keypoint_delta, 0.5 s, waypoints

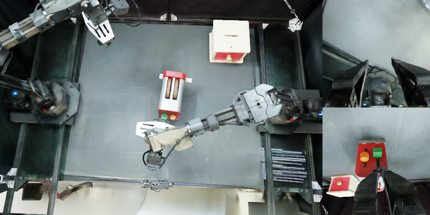R -2 887 182, 8 91 41, -98 1 17, 0. L -207 778 459, 7 100 4, 53 0 -85, 41. Camera 1035, -1 97 26, 100 1 0

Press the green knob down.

R499493499497500501497499500 L500500500502500496498500504
